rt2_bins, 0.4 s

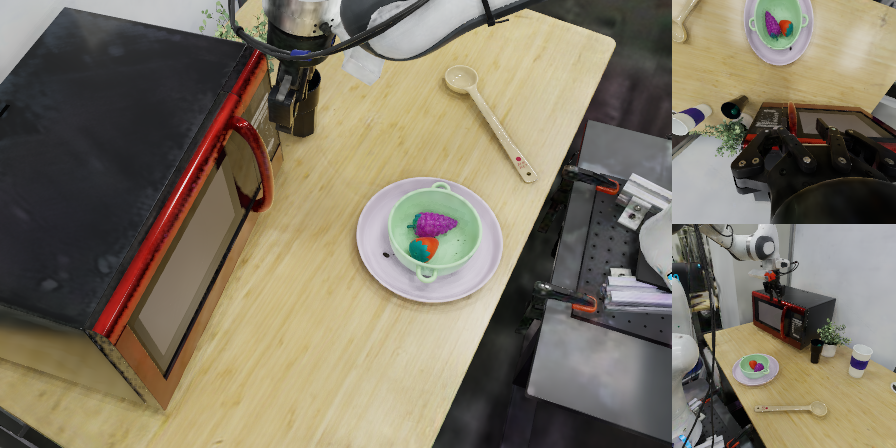R 597 188 329, 13 1 -99, -8 100 0, 55. Camera 339 714 972, 19 -50 -84, -94 -35 0

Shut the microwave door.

0 129 128 127 128 128 127 96
